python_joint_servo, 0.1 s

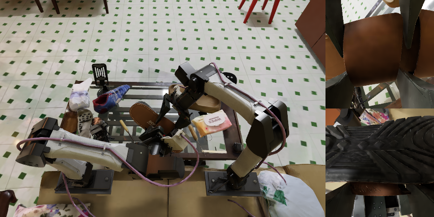R joints 37 95 83 -70 -49 50, 151 -16 326, -37 66 -66, -30 -75 -58, 68. L joints -95 86 63 -42 -70 -20, 131 17 301, 92 -23 -31, -38 -66 -65, 57. Camera -177 0 948, 54 -1 -84, 1 -100 2
right.servo_j([0.643, 1.658, 1.456, -1.221, -0.847, 0.878])
right.gripper.move(0.068)
left.servo_j([-1.654, 1.493, 1.098, -0.732, -1.214, -0.350])
left.gripper.move(0.057)

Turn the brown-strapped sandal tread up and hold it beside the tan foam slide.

right.servo_j([0.639, 1.647, 1.454, -1.221, -0.848, 0.872])
right.gripper.move(0.027)
left.servo_j([-1.652, 1.485, 1.091, -0.713, -1.211, -0.334])
left.gripper.move(0.016)
